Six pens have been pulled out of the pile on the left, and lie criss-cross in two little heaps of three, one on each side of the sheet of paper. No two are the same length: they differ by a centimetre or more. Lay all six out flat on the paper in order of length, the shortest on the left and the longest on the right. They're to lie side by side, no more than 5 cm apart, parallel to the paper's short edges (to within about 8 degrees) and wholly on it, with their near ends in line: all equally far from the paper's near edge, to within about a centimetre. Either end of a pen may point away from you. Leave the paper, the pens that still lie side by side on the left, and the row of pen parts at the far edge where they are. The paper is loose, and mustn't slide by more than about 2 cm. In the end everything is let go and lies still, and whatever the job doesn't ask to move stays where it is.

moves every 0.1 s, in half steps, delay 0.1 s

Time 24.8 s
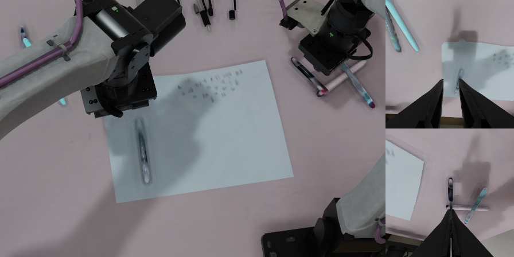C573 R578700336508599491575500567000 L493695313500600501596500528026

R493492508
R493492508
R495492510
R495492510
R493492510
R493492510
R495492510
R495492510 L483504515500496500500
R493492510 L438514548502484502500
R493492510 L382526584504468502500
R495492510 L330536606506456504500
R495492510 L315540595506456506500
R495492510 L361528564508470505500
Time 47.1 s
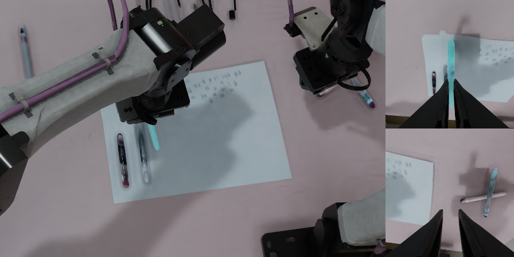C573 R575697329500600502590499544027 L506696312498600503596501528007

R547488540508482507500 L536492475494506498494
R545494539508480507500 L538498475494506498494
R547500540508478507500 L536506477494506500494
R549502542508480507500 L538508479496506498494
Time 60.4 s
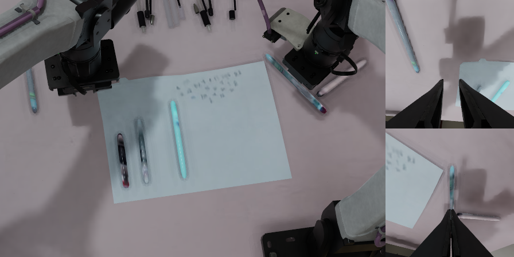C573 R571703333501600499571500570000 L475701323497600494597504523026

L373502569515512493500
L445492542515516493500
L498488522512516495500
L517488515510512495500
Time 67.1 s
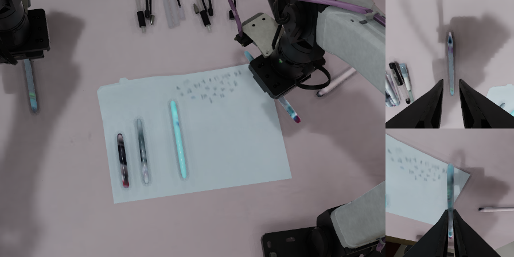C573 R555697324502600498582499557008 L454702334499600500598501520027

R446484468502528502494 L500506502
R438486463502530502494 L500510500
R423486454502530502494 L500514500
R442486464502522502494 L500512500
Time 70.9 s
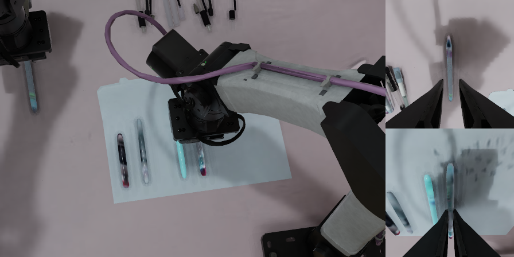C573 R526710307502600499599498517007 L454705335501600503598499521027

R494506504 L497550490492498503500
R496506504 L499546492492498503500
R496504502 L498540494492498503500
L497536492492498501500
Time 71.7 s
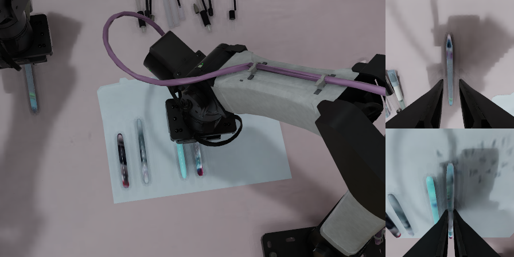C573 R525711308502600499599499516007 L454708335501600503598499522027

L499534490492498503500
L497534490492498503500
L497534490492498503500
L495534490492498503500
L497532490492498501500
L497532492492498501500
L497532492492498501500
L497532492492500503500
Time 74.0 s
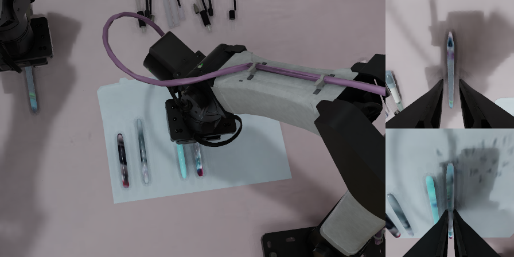C573 R525711307502600499599499516007 L454710335500600502598500522027

L498518496
L498518496
L498518496
L498518496
L498514496
L500506500
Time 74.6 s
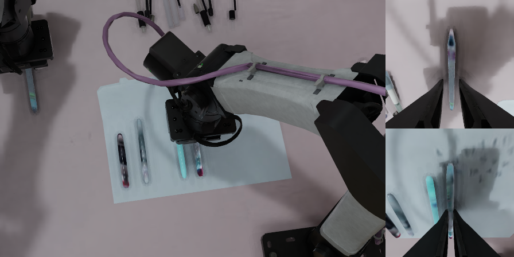C573 R525711307502600499599499516007 L454711334500600500598500522027

L500506500
L500506500
L500506500
L500506500
L500506500
L500506500
L500506500
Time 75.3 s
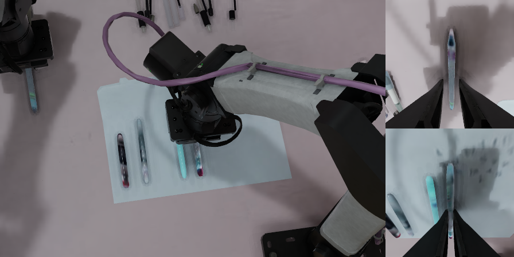C573 R525711307502600499599499516007 L454711334499600500598501522027

L500506500
R500500502500500500521 L500506500500498500473
R500500502500500500521 L500506500500500500473
R500500500500500500516 L498506498500500500490
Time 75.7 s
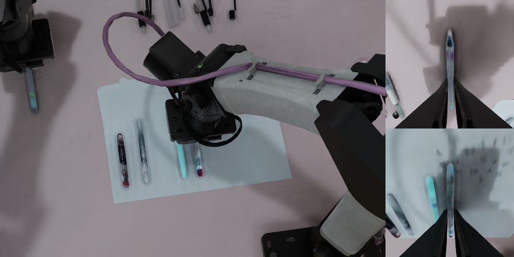C573 R525711307502600499599499516019 L454711334500600500598500522009

L498506496500500500494
L498506496500500500494
L498506496500500500494
R500480502 L498484496
R500462502 L498462496
R500436502 L498434496
R496412506 L498406498
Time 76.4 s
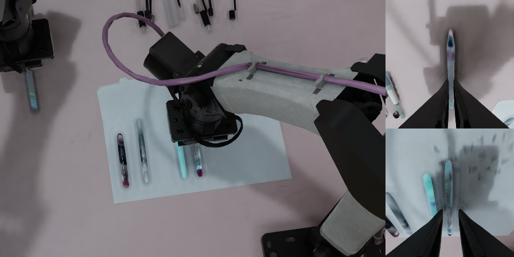C573 R526710307503600498599497516027 L454711334500600499598501522007

R507406513504510504500 L514396497
R525416512502518502500 L529394490504500496494
R555444516500528500500 L554410478504500494494
R575462523498534498500 L574424471505502492494
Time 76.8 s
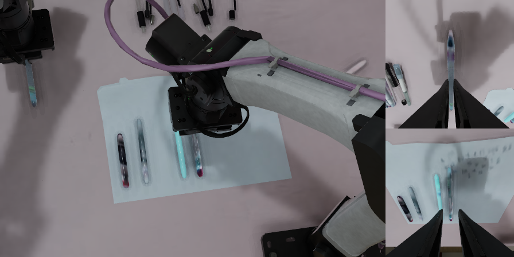C573 R526699309501600499599499513027 L456704334499600498598501522007

R574474525500532500500 L578438472507500492494
R577482524500530500500 L580444474507498492494
R579486522500528500500 L582446478509496491494
R578486526502526500500 L584446480509494491494
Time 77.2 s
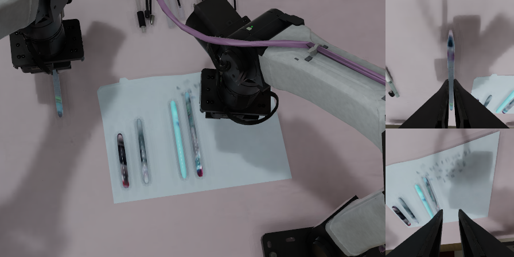C573 R538697313502600498600498494027 L468701329500600497598500518007

R578484528502526500500 L586452478509494491494
R578484528504524500500 L588456478507494490494
R578486528504522500500 L584464478505496490494
R578486528504522500500 L584470476503496492494
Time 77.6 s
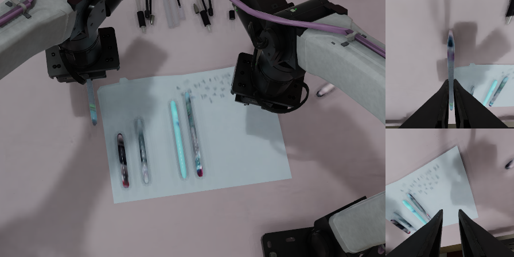C573 R552697319501600497597498475027 L485697326505600501598495517007

R578486530504522500500 L582480472500496494494
R576486530504522500500 L580482472500494494494
R578486532504522500500 L582480470500494494494
R578486536504522500500 L582476472500494494494
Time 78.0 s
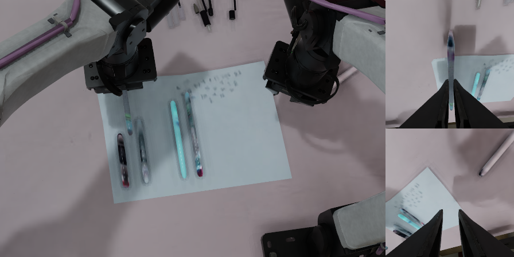C573 R564697323501600497592498460027 L499698321507600501598493517007

R575486538504522500500 L582476474500496494494
R575490538502522500500 L580476472500496494494
R576492536500522500500 L578478470500496494494
R576492536502522500500 L576480469498496496494
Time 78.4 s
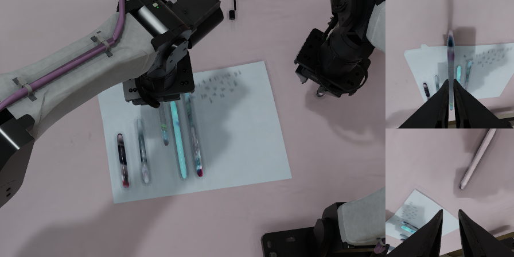C573 R576697328500600498584499446027 L513698318510599502598490516007

R576500536502524500500 L576488471498496494494
R574508533502526500500 L574496471498496496494
R562510531502522498500 L558496472498496496494
R550520530504524498500 L546504479
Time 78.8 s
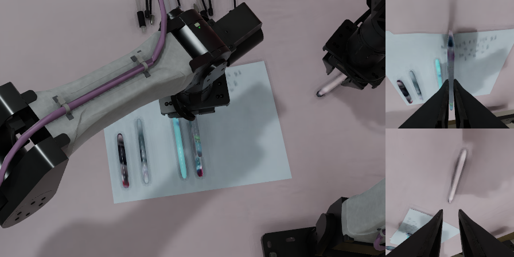C573 R587698331500600496577498436027 L525700314512599502598487515007

R538522529506524498500 L531506482500496496494
R536524527506526498500 L527506490
R530516524506522498500 L522500496502498494494
R522514522506520498500 L518500499503498492494
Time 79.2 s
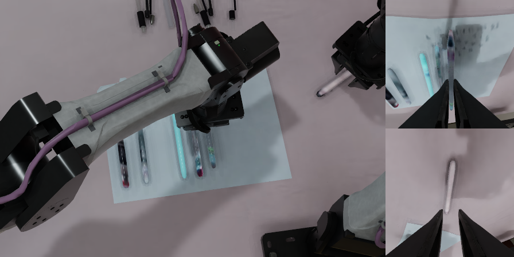C573 R592703333499600495569497428027 L530704311512599501598488516007

R517512521506516498500 L516498501503500492494
R513514517506516498500 L512498499503500492494
R513514513506514498500 L508500497
R511514511504514498500 L506504496
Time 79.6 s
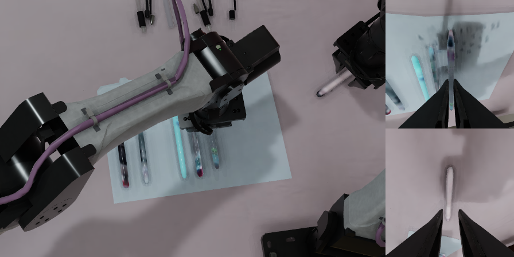C573 R593706335499600497564498423027 L531707312514599502598486516007

R510518505502510498500 L508498499
R510520503502508498500 L506500498
R508514501502506498500 L504500494
R510506503 L502498494
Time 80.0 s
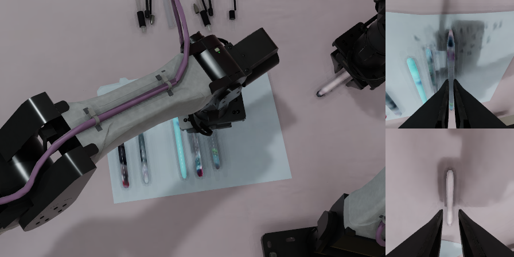C573 R593709335500600497561498421027 L532708312515599503598485516007

R510502505 L502494494
R510500503 L502490494
R508500503 L500490494
R508500501 L500488494
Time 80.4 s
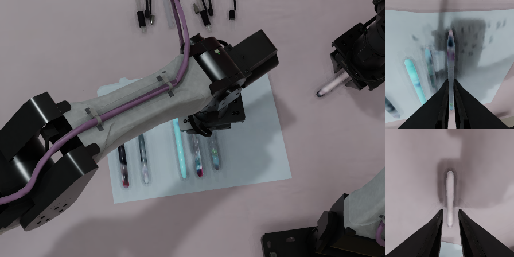C573 R593709336500600498561499421027 L532709312515599503598485516007

R508500501 L500488494
R508500501 L502488494
R508500501 L502486494
R508500501 L502486494
R508500501 L502486494
R508500501 L502486496
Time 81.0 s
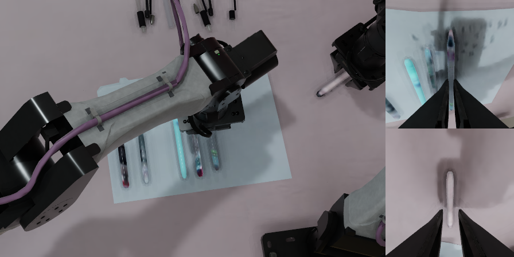C573 R594709336500600498560499420027 L532710312515599502598485516007

R506500500 L502486496
L502488496
L500488496
L500488496
R500506504 L505488492
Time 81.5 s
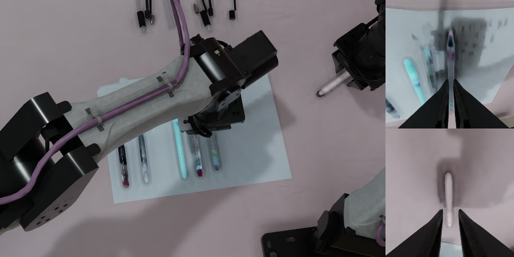C573 R594709336500600498560499420027 L532710312515599502598485516007

R500510506 L509486491
R498512506 L509486491
R498512506 L507488492
R498512506 L504492496
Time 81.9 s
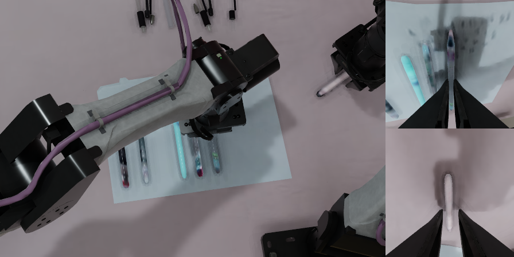C573 R594711336500600498559498420027 L532710310515599502598485516007

R498512504 L502494500
R498512500 L502496498
R498508498 L500494498
R498504498 L500494498
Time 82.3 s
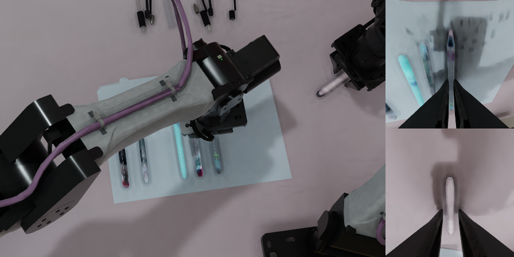C573 R594712337500600499559499419027 L533710310515599502598485516007

R496504498 L500492498
R496504500 L500492498
R496504498 L500492498
R496502498 L500492498
R498502498 L500492498
R498504498 L500490498
R496504498 L500492498
R496502500 L500492498
R496502500 L500490498
R498504498 L500490498
R496502498 L500490498
R496502498498498500473 L500490498500500498521
R496502500500498500473 L500490498500500498521
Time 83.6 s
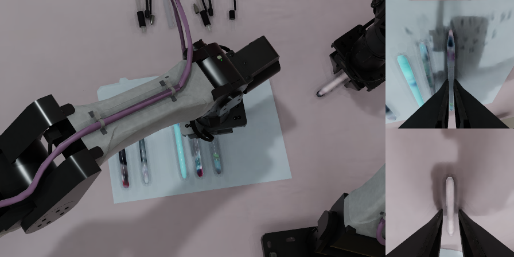C573 R594712337500600499559499419011 L533710310516599502597484516010

R498502498498498500490 L498492498500500500516
R496502496498498500494 L484494495
R496502498498498500494 L484494493
R496502498498498500494 L484494493
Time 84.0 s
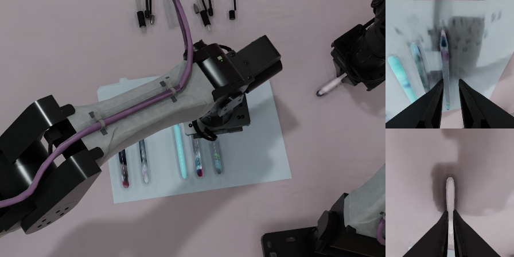C573 R594712337500600499559499419008 L535710311519598503597481515026

R496482498 L484474495
R496460498 L484454495
R496432498 L484424495
R498406502 L490398497
R484400497504488498494 L480392503
R467406488504478498494 L460398501502502504500
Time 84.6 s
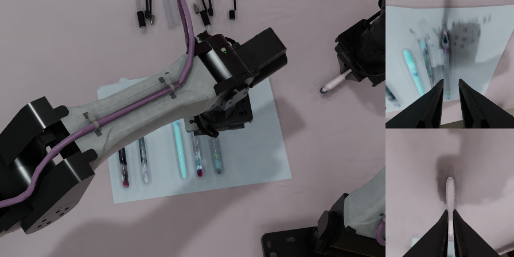C573 R594706337500600497559498419008 L534703310517599501597483516026

R440436470500470500494 L430418499499504508507
R419458462498466500494 L414422504502504506507
R413474458498466500494 L403428511504504504500
R413482454498468500494 L405432517506506502506
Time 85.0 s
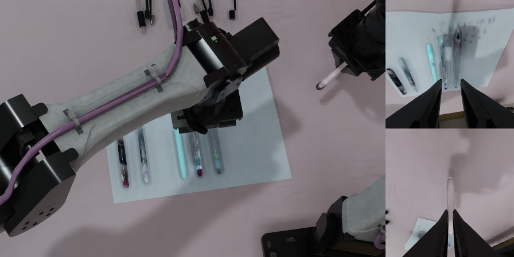C573 R586698335500600499569499427008 L525697308511599498598489516032

R417482458500470500494 L412438520510508499506
R417482462502470500494 L416444520510510499500
R438482471502480500494 L438450520510508497500
R438484469502480500494 L440450524512508497506
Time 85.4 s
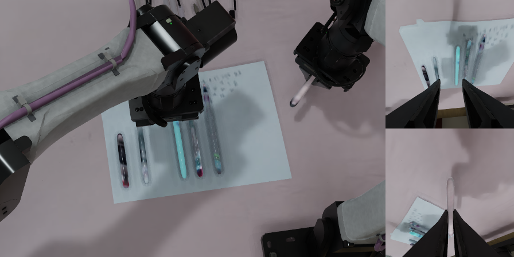C573 R571697328501600497582498442008 L509692309508600496599493515037

R432486467502480500494 L432452521512510499506
R419486460502476500494 L416450518510510501500
R436484469502482502494 L434450519512508499500
R440484472504484502494 L432450519512508499506
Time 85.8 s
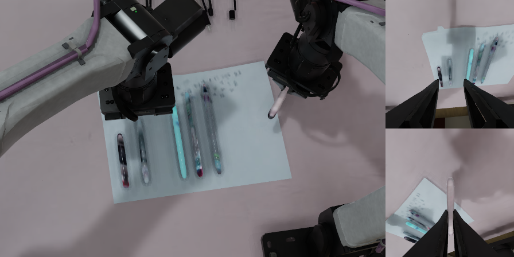C573 R561697324501600497587497452008 L500691310507600496599494513043

R436486467502482502494 L429454517510510501506
R419486460502476502494 L415454514510510503500
R434486469502482502494 L429456517510508501500
R438486469502484502494 L427456513510508503505
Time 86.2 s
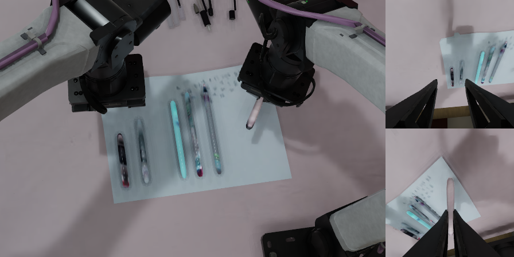C573 R548697319502600498593497464008 L488688312506600496599495511048

R434486469502482502494 L425456511508510503505
R420486464502478502494 L411458508508510505500
R436486471502482502494 L423460508508508505500
R435486477502484502494 L423458505508508505506
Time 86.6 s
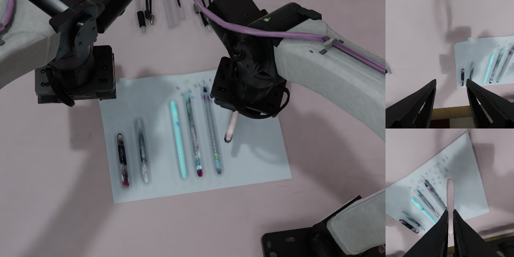C573 R538697314502600499597498475008 L477685314505600497599496510052

R430490475500482502494 L424460503506510506506
R416492468500478500494 L414460500504510506500
R434492473500482500494 L426462503506508506500
R438500473500482502494 L440466500506510506500
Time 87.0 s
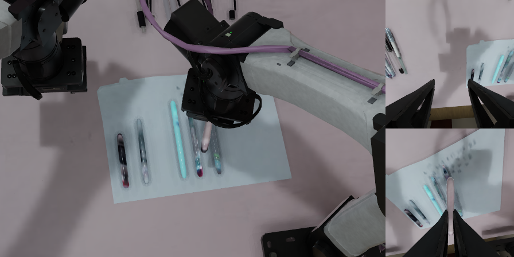C573 R527697310502600499599498486008 L467683315503600497600497509058

R436508473500478500494 L454468495506512506500
R432512473500476502494 L458470495504510506500
R433520477502472502494 L466472496504508504500
R447524488502474504494 L474472496506504504500
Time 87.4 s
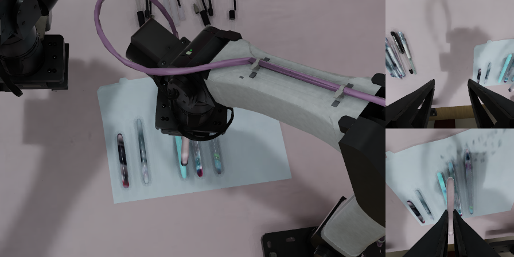C573 R520699306504600498600496496008 L463682315501600497600499505058

R454524493502474504494 L482472495506504502500
R462518497504476506494 L484472495506504502500
R468514498504478506494 L486472495506504502500
R476512500504480506494 L486474495506502502500
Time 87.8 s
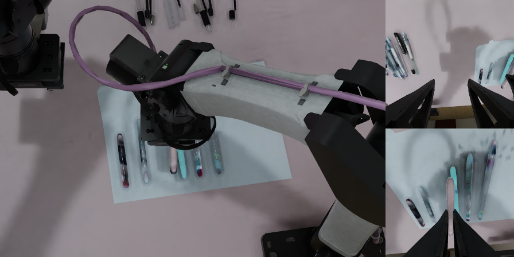C573 R515704304504600498600496505008 L462682315501600497600499505058

R482516499502482504494 L486474495506502502500
R488518497500482502494 L486474495
R490518493500482502494 L486474495
R493512491500486502494 L486474495
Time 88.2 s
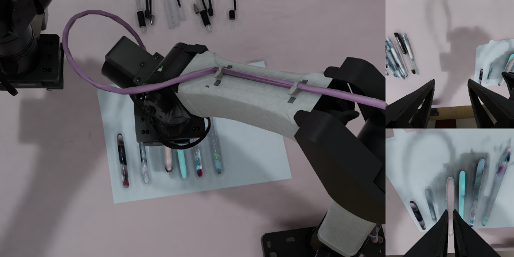C573 R513707305502600499599498512008 L462682315501600497600499505058

R495512490500488502494 L486474495
R495514492500490502494 L486472497506502502500
R495512492500492500494 L486472497506502502500
R495508492498492500493 L488476497
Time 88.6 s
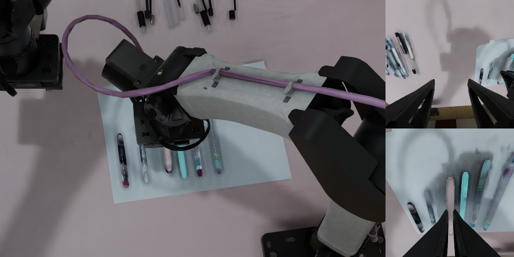C573 R513709305502600500599498513008 L462681315501600498600500504058

R495502492500494500493 L490482497
R495500492500494502493 L490484497
R495500492500494502494 L490484497
R497500492500494500494 L490484497
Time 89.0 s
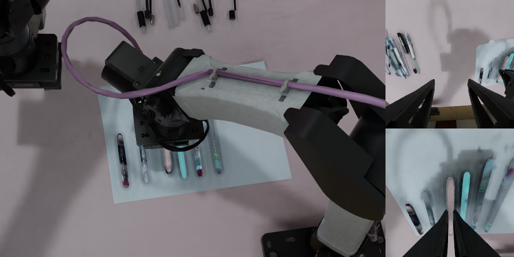C573 R513710305502600500599498514008 L461681315500600498600500504058

R497498492500494500494 L490484497
R497498492498494500494 L492484497
R497498492498494500493 L492486499
R497498492500494500493 L494492500
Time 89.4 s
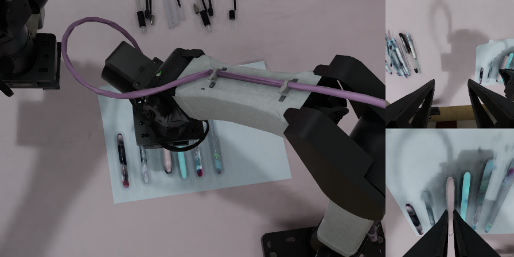C573 R513710305502600500599498514008 L461680315500600499600500504058

R497498492500494500493 L496496500
R497498492498494500493 L496496502
R497498492498494500493 L496496502
R497498492498494500494 L496496502
R497498492500494500494 L496496502
R497498492500494500494 L496496502
R497498492498494500494 L498496502
R498498494 L500496502
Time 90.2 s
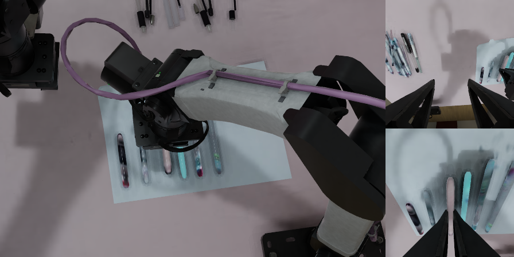C573 R512710305502600500599498514008 L460679315500600499600500504058

R498498494
R498498494
R498498494
R498498494
R498498494
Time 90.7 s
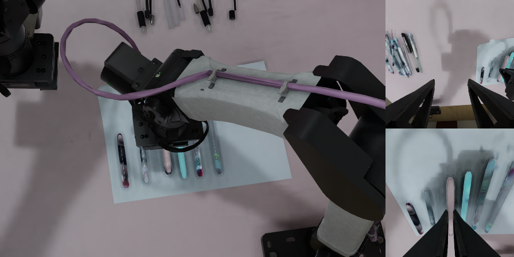C573 R512710305502600500599498515008 L460679315499600499600501504058

R498498494
R498498496
hold
hold
